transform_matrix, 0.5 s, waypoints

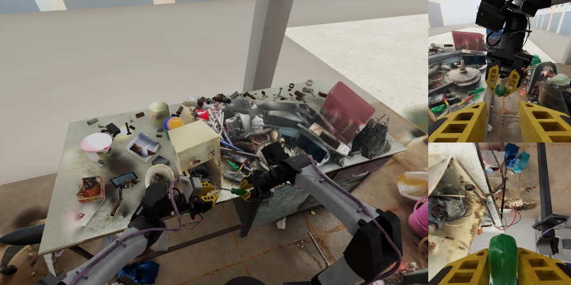R 291 -71 190, -1 67 -74, -98 -16 -14, 22. L 256 44 261, 31 -95 -4, -95 -31 9, 30. Camera -61 63 856, 67 -4 -74, -4 -100 2
right matrix: 0.212 -0.977 -0.008 0.291 -0.721 -0.162 0.674 -0.071 -0.660 -0.138 -0.739 0.190; gripper: 0.022
left matrix: 0.096 -0.947 0.306 0.256 -0.006 -0.308 -0.951 0.044 0.995 0.089 -0.035 0.261; gripper: 0.030

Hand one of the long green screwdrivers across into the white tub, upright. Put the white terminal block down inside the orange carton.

right matrix: 0.215 -0.976 -0.012 0.291 -0.723 -0.168 0.670 -0.071 -0.656 -0.135 -0.742 0.190; gripper: 0.010
left matrix: 0.016 -0.946 0.325 0.261 0.040 -0.324 -0.945 0.035 0.999 0.028 0.033 0.289
